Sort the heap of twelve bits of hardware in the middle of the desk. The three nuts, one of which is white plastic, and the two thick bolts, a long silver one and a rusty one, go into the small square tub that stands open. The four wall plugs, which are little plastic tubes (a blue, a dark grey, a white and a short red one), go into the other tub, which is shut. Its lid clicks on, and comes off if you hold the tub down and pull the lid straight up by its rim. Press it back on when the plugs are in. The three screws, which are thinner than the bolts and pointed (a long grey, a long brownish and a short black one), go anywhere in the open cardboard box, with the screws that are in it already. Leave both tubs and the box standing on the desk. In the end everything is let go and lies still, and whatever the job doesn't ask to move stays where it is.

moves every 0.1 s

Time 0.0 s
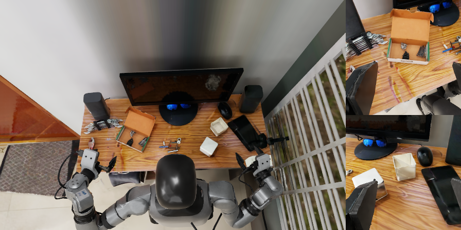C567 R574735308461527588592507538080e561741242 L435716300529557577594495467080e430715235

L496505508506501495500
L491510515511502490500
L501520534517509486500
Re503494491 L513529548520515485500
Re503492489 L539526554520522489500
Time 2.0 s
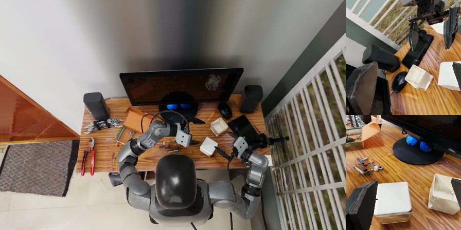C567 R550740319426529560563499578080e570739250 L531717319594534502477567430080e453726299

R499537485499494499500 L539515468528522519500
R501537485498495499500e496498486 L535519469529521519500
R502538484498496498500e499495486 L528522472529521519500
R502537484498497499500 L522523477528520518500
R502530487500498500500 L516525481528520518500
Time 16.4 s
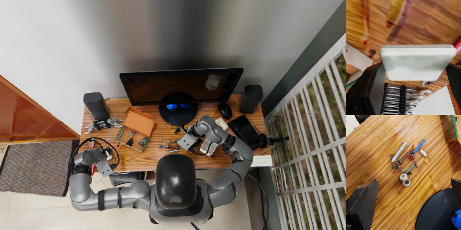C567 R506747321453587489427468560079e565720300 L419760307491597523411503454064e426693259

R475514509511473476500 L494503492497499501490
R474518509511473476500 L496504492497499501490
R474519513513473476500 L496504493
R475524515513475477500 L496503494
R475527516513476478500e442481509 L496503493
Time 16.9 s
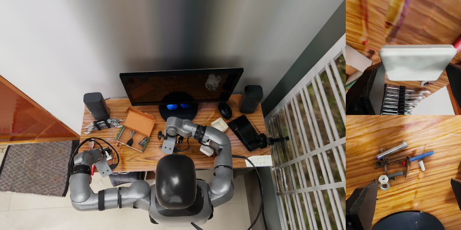C567 R492757322490599492402492517079e543713311 L418760306491597523411502454064e426693259

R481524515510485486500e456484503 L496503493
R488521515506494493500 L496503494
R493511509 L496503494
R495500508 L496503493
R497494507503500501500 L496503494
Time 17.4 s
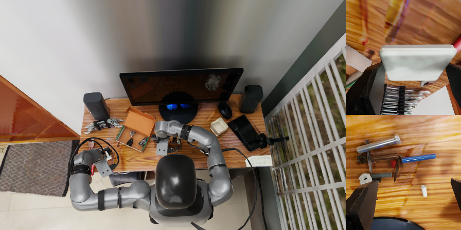C567 R489765324501600497400501507079e531711310 L418760306491597523411502454064e426693259

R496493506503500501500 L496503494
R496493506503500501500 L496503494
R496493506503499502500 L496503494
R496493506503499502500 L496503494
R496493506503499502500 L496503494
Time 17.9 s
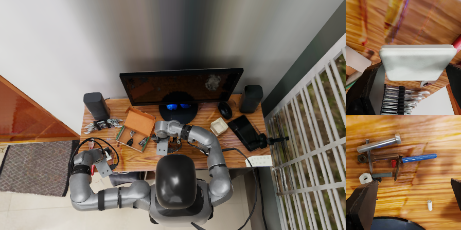C567 R489765324501600497400502508079e531711310 L418760306491597522411502454064e426693259

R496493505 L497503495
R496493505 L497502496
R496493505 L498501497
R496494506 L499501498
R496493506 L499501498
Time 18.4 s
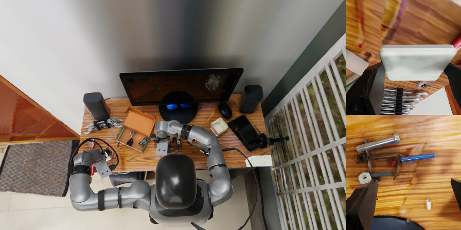C567 R488764324501600497400501507079e531711310 L418760305490597521411501453064e426692258

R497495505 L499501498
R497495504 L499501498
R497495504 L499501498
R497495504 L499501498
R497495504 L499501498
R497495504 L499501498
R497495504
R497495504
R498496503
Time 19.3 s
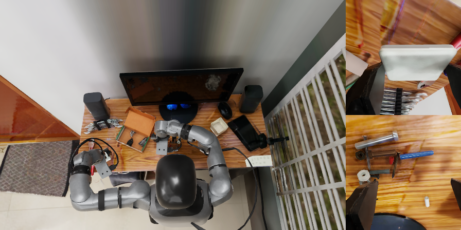C567 R488764325500600498400500507079e531710310 L417760305490597521412501453064e426692258

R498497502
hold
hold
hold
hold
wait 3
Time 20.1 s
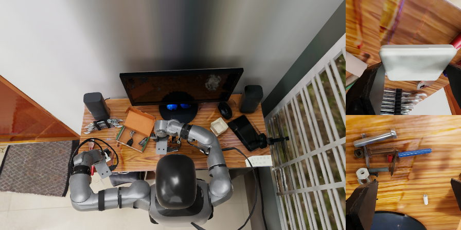C567 R488763325500600499400500507079e531710310 L417760305490597521412501453064e426692258

R499502505504497500460
R497503510508493501460
R497506516515487501460
R496507519520483501471
R496507520522481501484
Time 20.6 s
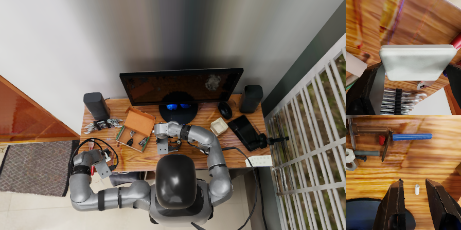C567 R485765331495598517400496491021e531710311 L417760305490597521412501453064e426692258

R496506521523480501495
R496506520520483501500
R496506518517485501500
R497506516510491500500
R499506514504496499500
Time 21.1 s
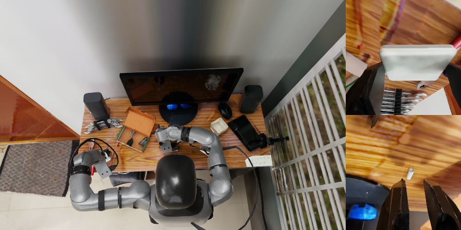C567 R482767338486592538405498468019e532710311 L417760305490597521412501453064e426692258

R501504509
R503502505
R502501502
R502501501
R502501501
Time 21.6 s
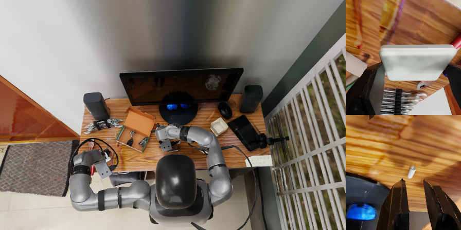C567 R482767340486592538405499468019e530710310 L417760305490597521412501453064e426692258

R502501501
R502501502
R502501501
R502501501
R502501501
R502501502
R502501501
R502501501
R502505503
R502509506
R502512506
R503513503
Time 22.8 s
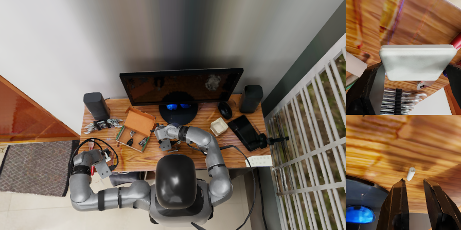C567 R482769341485591538405498468019e529710310 L417760305490597521412501453064e426692258

R504511502
R504509501
R504506501
R503504500
R503503500
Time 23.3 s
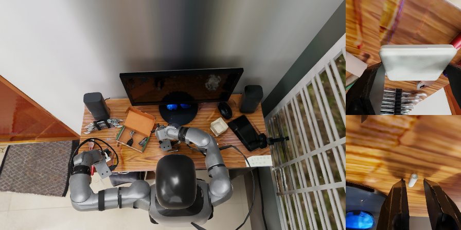C567 R482771341486591538405499468019e528711310 L417760305490597521412501453064e426692258

R503503500
R503503500
R503503501
R503503501
R503503501
R502503500
R502502500
R502502500
R502502500
R502502500
R502502500
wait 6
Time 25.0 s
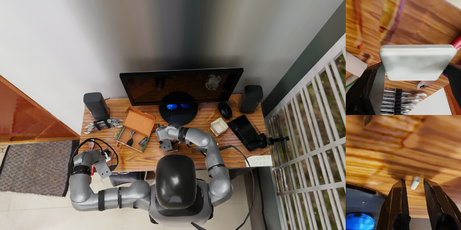C567 R483772341486591538405499468019e528712309 L417760305490597521412501453064e426692258

R500500500500500500482
R500500500501500500482
R500500500500500500494
R500500500500500500495
R500500499500500500495
